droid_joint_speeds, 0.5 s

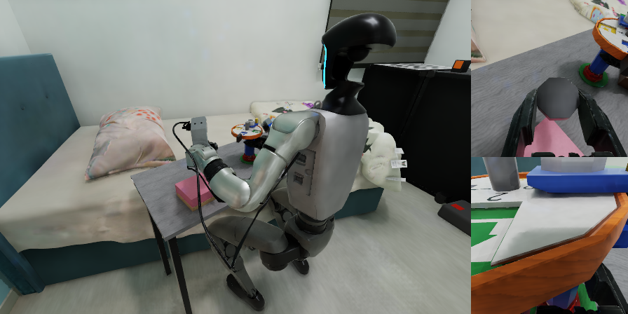R joints -47 -52 79 -4 55 -22 -34, 358 -28 183, 89 45 -5, 45 -89 0, 40. L joints -4 38 16 -12 -38 34 -45, 314 191 234, 73 -61 -31, -61 -78 13, 42. Camera -272 501 563, 70 -51 -49, -59 -81 0

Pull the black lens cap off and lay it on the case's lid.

[0.00, 0.00, 0.00, 0.00, 0.00, 0.00, 0.00, 1.00, 0.18, -0.03, 0.07, 0.02, 0.06, -0.09, 0.02, 1.00]
